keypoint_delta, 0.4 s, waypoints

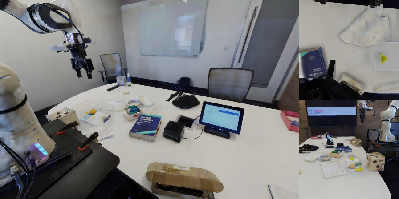R -363 191 646, 1 100 -7, -86 4 50, 88. Camera 633, -1 46 89, 100 2 0

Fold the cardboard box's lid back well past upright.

R695535496493508521481492497
